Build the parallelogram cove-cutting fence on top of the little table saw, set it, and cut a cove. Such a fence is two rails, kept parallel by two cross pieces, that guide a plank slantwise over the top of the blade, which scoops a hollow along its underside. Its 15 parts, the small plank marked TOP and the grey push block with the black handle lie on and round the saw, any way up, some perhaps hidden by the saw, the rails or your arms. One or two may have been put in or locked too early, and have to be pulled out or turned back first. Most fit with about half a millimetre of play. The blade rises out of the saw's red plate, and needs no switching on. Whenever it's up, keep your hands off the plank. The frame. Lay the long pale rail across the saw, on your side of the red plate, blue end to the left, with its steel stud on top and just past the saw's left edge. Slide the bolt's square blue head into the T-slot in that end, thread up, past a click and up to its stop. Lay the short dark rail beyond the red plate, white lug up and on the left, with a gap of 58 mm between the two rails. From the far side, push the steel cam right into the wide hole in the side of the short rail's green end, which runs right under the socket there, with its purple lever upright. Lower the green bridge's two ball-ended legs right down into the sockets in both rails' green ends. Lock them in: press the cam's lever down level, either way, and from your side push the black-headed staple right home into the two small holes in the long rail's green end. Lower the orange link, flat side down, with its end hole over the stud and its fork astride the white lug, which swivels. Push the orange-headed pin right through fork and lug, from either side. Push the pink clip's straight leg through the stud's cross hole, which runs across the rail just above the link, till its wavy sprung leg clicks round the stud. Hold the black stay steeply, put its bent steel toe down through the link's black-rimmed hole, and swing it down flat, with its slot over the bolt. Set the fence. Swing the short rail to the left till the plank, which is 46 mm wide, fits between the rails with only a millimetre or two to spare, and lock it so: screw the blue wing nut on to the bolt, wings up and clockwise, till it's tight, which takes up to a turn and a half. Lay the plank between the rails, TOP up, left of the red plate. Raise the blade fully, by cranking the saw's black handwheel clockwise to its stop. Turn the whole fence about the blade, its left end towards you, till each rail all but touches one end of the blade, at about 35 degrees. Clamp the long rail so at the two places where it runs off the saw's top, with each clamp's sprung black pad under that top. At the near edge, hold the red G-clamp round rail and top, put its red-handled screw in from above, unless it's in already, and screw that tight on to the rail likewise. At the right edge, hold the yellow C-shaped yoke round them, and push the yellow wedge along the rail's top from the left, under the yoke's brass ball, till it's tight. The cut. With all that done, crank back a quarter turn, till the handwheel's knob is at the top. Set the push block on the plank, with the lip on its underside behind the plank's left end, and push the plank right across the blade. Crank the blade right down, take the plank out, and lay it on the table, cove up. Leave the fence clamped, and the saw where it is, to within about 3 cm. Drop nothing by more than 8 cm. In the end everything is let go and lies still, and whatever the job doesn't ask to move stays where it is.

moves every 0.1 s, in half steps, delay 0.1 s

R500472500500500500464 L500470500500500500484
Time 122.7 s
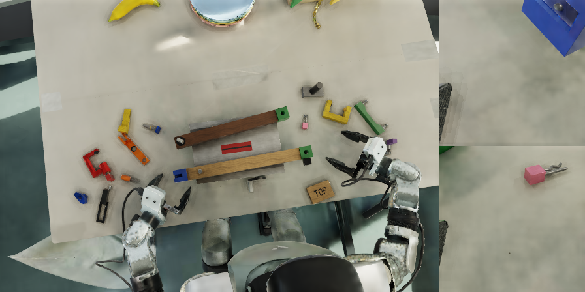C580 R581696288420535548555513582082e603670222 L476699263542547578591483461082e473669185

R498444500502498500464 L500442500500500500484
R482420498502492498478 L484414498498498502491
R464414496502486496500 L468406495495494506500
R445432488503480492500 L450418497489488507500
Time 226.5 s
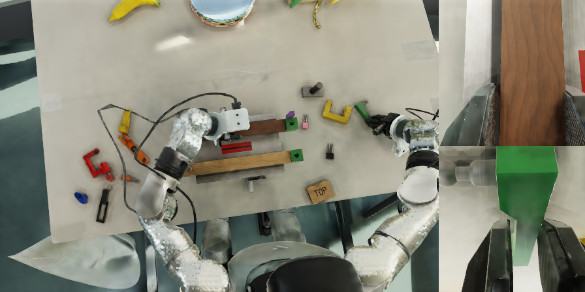C580 R609705309471586541419500441012e600646254 L518690295564576509513500401030e473649249

R502500498500500500490 L496502504
R502500498500500500490 L494502503
R500500500500500500490 L496502504
L496502502
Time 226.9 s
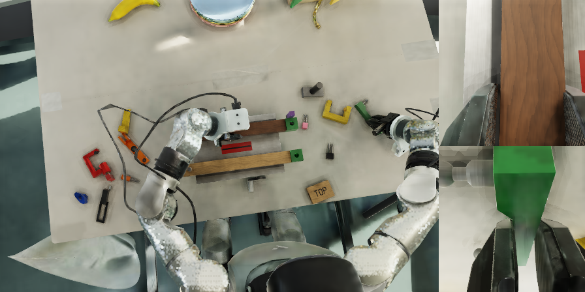C580 R609705309470586541419500441011e600646254 L518690295564576509513500401030e472649249

L496502502
L496502502
L496502502
L496502504
L494502503
L494502503
L496502502
L496498504500496502490
L494496503500494500490
L494496503500494500490
L494496503
L494498503
L494496503
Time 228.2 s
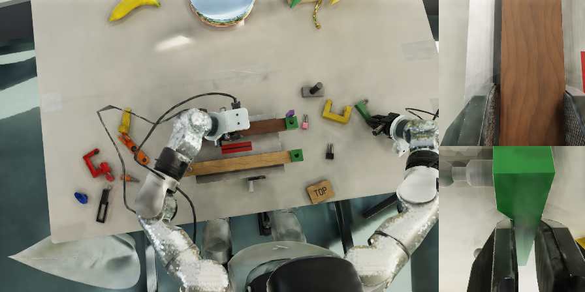C580 R609705309470586541419500441011e600646254 L518690296564576510515500401030e472649249

L494496503
L494498501
L496498502
hold
hold
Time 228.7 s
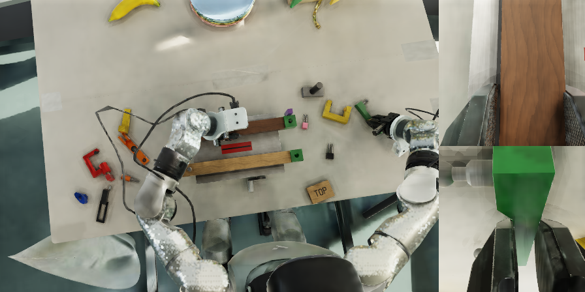C580 R609705309470586541419500441011e600645254 L517690296564576511516500401030e472649249

hold
R490472497497502508490
R481444494495504513490
R455440485489504527490
R438458477484506536490
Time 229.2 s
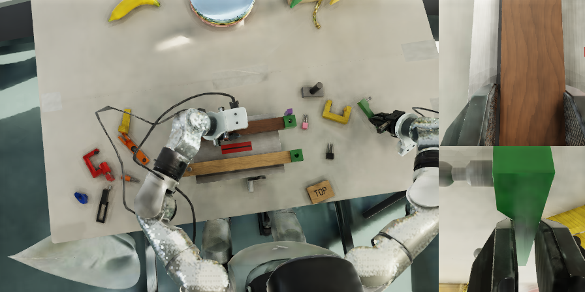C580 R608698309467585540418495443011e602641253 L517690296564576511516500401030e472649249

R430464476481508544490
R430458480483508546490
R432454481483508544490
R432452481483508544490
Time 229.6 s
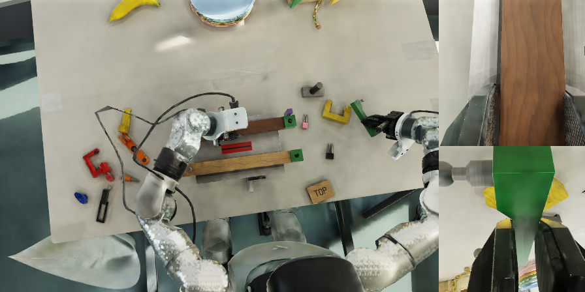C580 R598691305450580534419471449011e604635251 L517690296564576511516500401030e472649249

R429452482483508544490
R429452482483508546490
R431454483483508546490
R429456482483508546490
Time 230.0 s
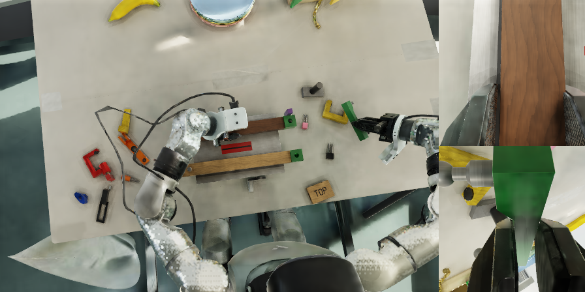C580 R588683302434569530426446459011e605633249 L517690296564576511516500401030e472649249

R429462482485508547490
R429464482485508547490
R429470482485508547490
R429470484485508547490
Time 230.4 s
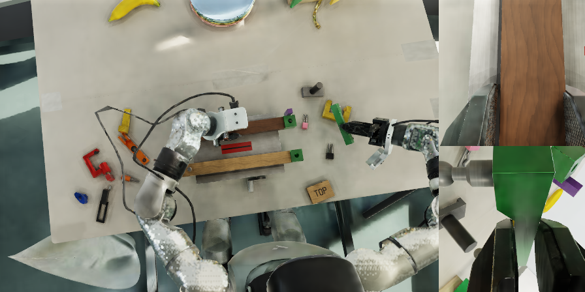C580 R578679298420553528440426471011e606632248 L517690296564576511516500401030e472649249

R431474485485510547490
R431476485485510547490
R431476485487510547490
R431476487487510547490
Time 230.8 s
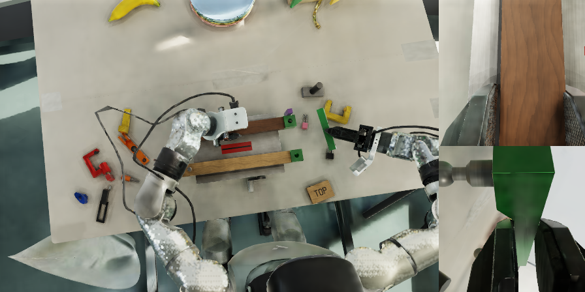C580 R568677295411535529459410484011e607634246 L517690296564576511516500401030e472649249

R437476487489508545490
R445476490490508539490
R452478493492506533490
R466482496495504524490
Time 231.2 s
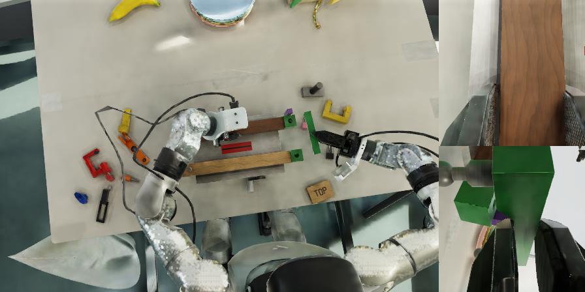C580 R559675292407518532479402494011e608637246 L517690296564576511516500401030e472649249

R472484497498502520490
R474484495498502518490
R472484495496502520490
R472484495496502520490
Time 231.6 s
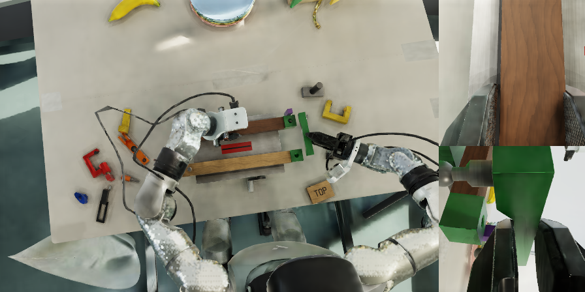C580 R555675292407510534488401497011e608638246 L517690296564576511516500401030e472649249

R474486495496502518490
R474486495496502518490
R477486493498502516490
R481488494499500512490
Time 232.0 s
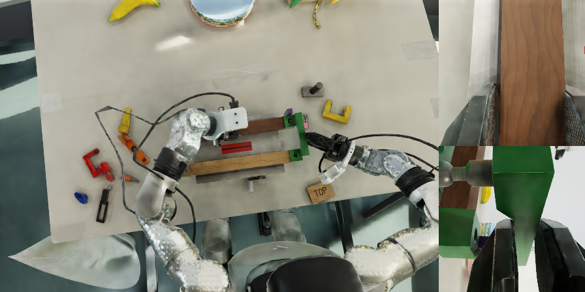C580 R553674291407504536495400500011e607639246 L517690296564576511516500401030e472649249

R488488497499500508490
R490488499499498506490
R492488499
R492488499
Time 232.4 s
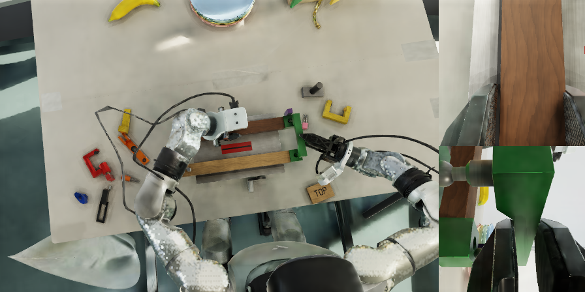C580 R552674291407503537497400501011e607640246 L517690296564576511516500401030e472649249

R490488499
R492490499
R494494499
R498496500
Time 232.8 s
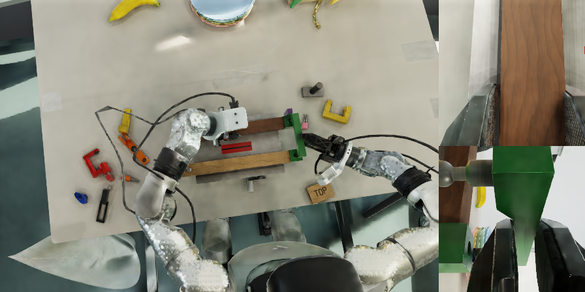C580 R551673291407501536499400501011e607640246 L517690296564576511516500401030e472649249

hold
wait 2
R498498498512500505490
R497494494521502508490
R497502492519500506490
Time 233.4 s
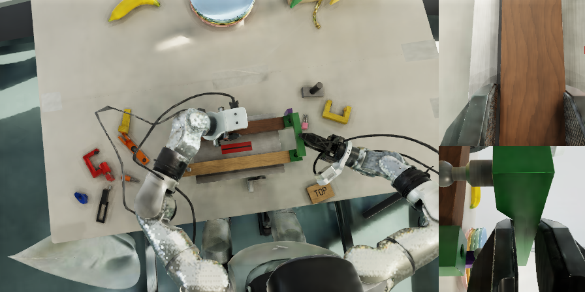C580 R551672291407497536502400498011e607640246 L517690296564576511516500401030e472649249

R497506492514498503490
R500508496508498499490
R502512498
R502512498
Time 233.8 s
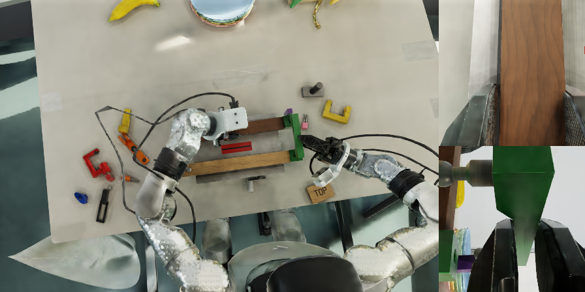C580 R550672290407492536505401490011e607642246 L517690296564576511516500401030e472649249

R502514498
R500514496
R500514496502500498490
R500512496
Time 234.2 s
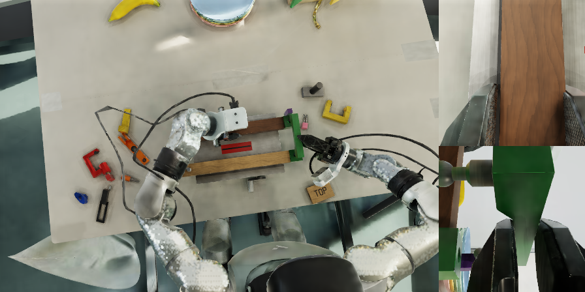C580 R550673290407491536505401489011e607643246 L517690296564576511516500401030e472649249

R500510496
R500510496
R500510496
R500508496
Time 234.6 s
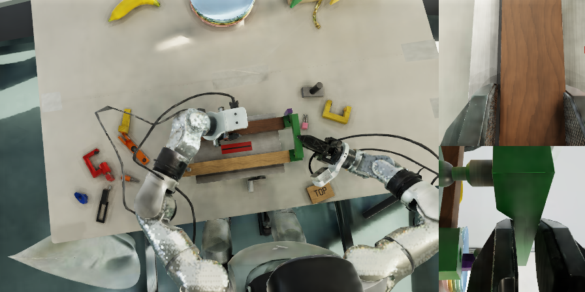C580 R550674290407490536505401488011e607643246 L517690296564576511516500401030e472649249

R500506496
R500504498
hold
hold
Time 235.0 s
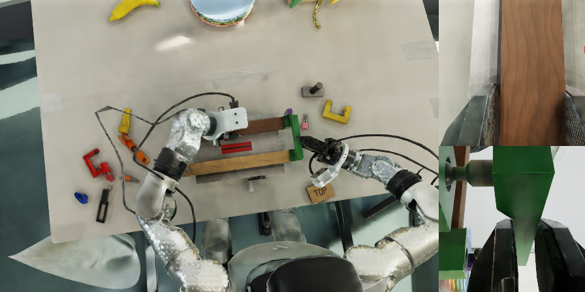C580 R550675290407492536504401488011e607643246 L517690296564576511516500401030e472649249

R500500502
R499500506498500500490
R499502506494500499490
R499502506492500499490
R499502506490502501490
R499502508490502501490
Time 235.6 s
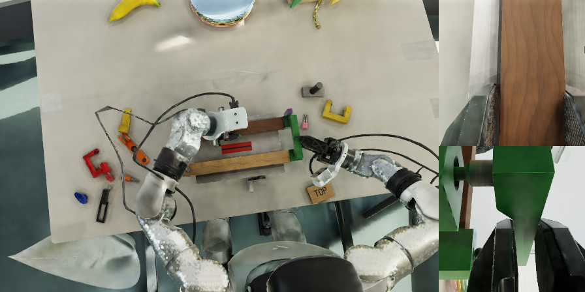C580 R550676290407494536503400491011e606643247 L517690296564576511516500401030e472649249

R499500506490502501490
R499500506490500499490
R499502506488500499490
R499504506488500499490
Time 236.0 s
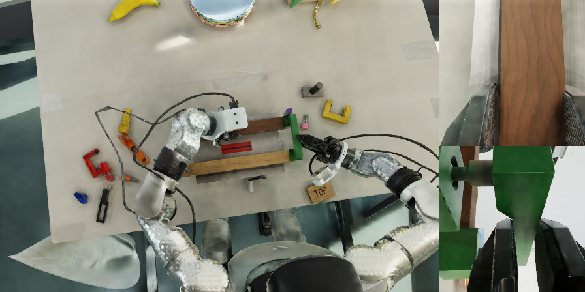C580 R550676291407496536503400496011e606643247 L517690296564576511517500401030e472649249

R500506504492502499490
R498506502
hold
R500496502
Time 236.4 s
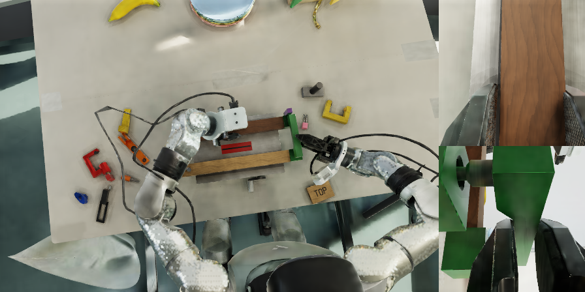C580 R550677291407499536502400500011e606643248 L517690296564576511517500401030e472649249

R500496502
hold
hold
hold
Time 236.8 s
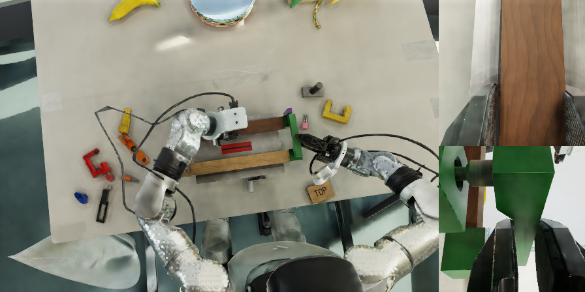C580 R550677291407499537502400501011e606643248 L517690296564576511517500401030e472649249

R502504500
R502510500
R502514498
R502518498
R502520496
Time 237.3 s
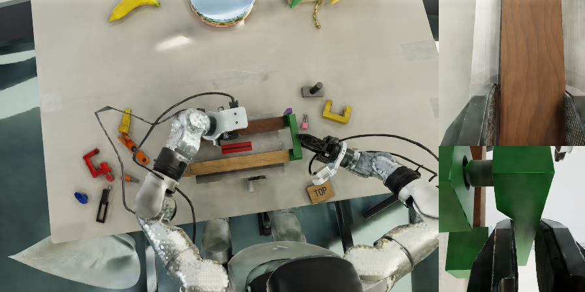C580 R550678291407497537503400501011e606644248 L517690296564576511517500401030e472649249

R502520496
R502516496
R502510498
R502508498
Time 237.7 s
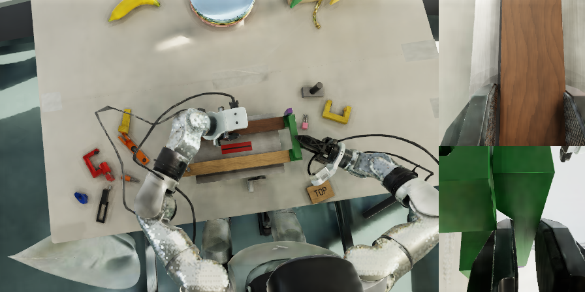C580 R550680291407497537504400501011e605645248 L517690296564576511517500401030e472649249

R500506496
R500506496
R500506496
R502506498
R500506498
R500506498
R500504498
R500504498
R500504498
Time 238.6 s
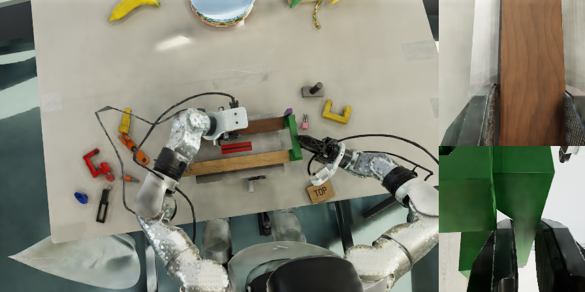C580 R550680291407496537504400500011e605646248 L517690296564576511516500401030e472649249

R500504498
R500504498
hold
hold
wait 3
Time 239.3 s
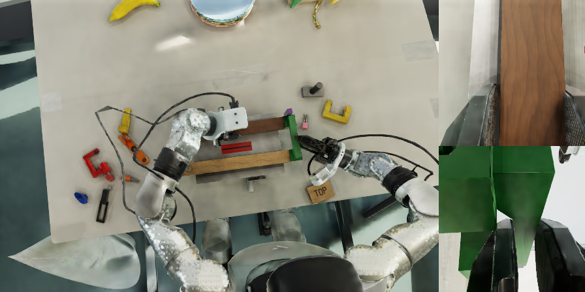C580 R550680291407496537504400500011e605646248 L517690296564576511516500401030e472649249

hold
R500500500502500500514
R500498502502500500512
R500498502500500502509
R500492504
R500490504
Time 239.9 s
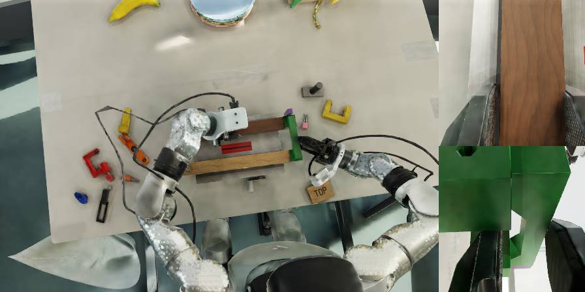C580 R550681290407499536502400501022e605646248 L517690296564576511516500401030e472649249

R498490504
R498492504
R499492506
R500492504
R500494504
R500494504
R500494504
R498496502
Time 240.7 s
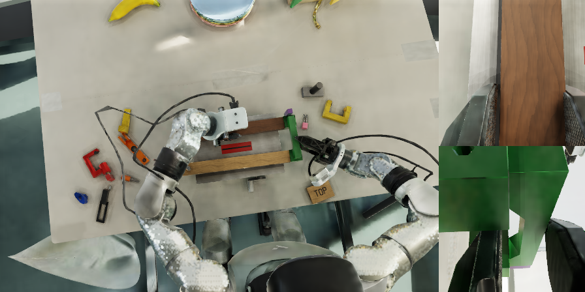C580 R550681290407498536503400501022e605646248 L517690296564576511516500401030e472649249

hold
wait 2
R527494491
R552490480500500498500
R558478468494498483500
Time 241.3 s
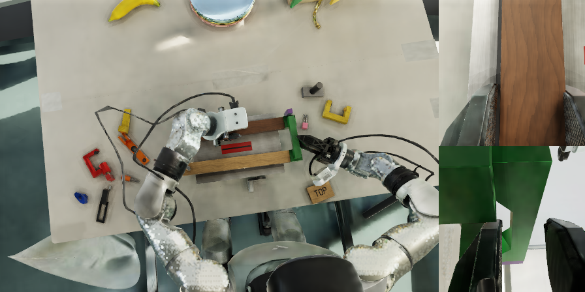C580 R553679290407496537504400500022e606644247 L517690296564576511516500401030e472649249

R548468463487498468500
R526462467482496462500
R509468473480496464500
R493482487478496463500
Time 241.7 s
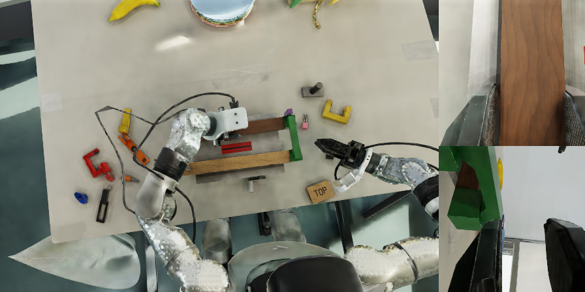C580 R562672287409515538485401504022e610633240 L517690296564576511516500401030e472649249

R488488499480498462500
R481498510480498462500
R480502516480500460500
R476506520480500462500
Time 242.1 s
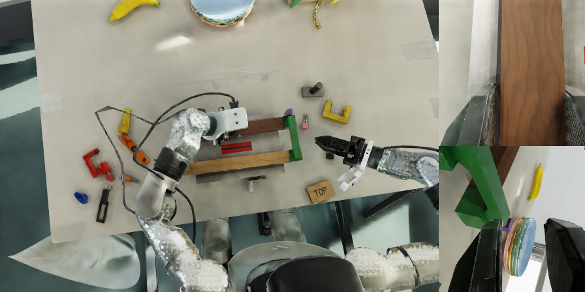C580 R559670288415541533461409513022e610628238 L517690296564576511516500401030e472649249

R475504523482502462500
R473506529482502460500
R470506535484502460500
R463510544484504462500
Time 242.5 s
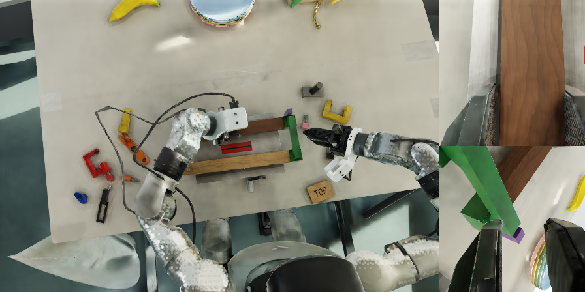C580 R553670291428564526440423521022e607627244 L517690296564576511516500401030e472649249

R464512550486506466500
R473512543489506473500
R482510538492506479500e463514540
R484508533494506483500e468514533
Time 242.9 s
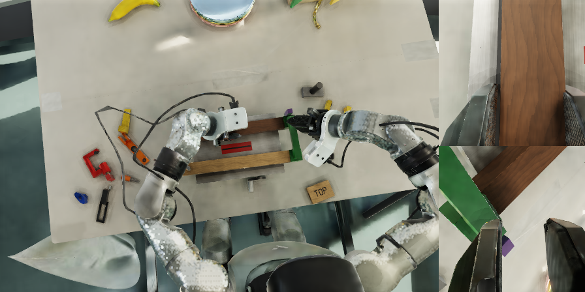C580 R546673298442579520426438526022e600628254 L517690296564576511516500401030e472649249

R482500532497504488500
R487496529499504490500
R489496523499504492500
R490496519499502494500
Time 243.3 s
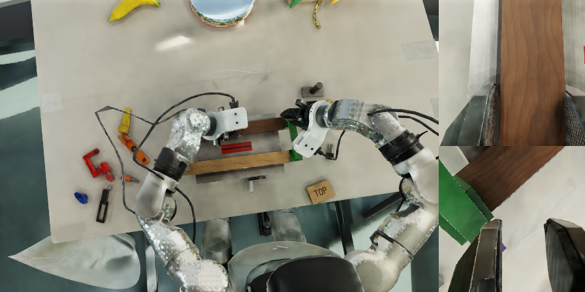C580 R543674302449584518421446529022e594630260 L517690296564576511516500401030e472649249

R490498517
R490498515499502494500
R490498515499500494500
R493498513
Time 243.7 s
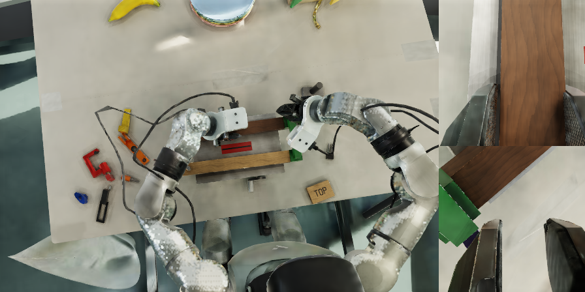C580 R541675305452586517419449530022e591630262 L517690296564576511516500401030e472649249

R501498508
R502494504
R500494502
R500496502
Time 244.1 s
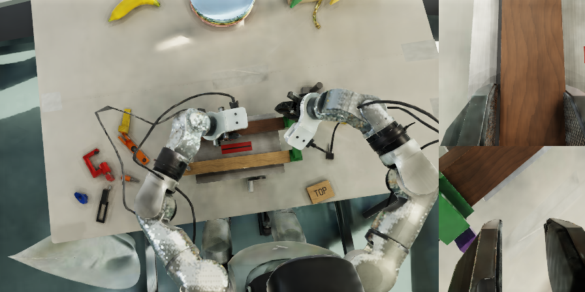C580 R540675306453586517419450530022e589630263 L517690296564576511516500401030e472649249

R500496502
hold
hold
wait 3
R500508500500502498477
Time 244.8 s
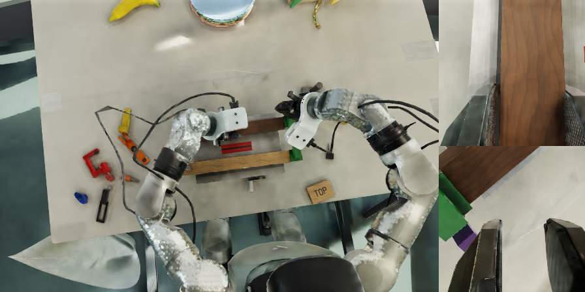C580 R540674306453586517419450530022e589630263 L517690296564576511516500401030e472649249

R500516502500502498477
R498520502500502498491
R500520502
R504520502
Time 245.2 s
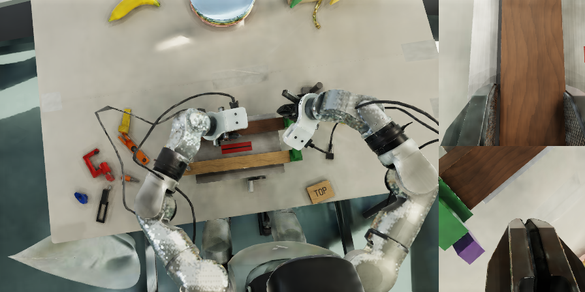C580 R539676306453587517419450530000e589631263 L517690296564576511516500401030e472649249

R504520502
R504520502
R502514500
R502510500
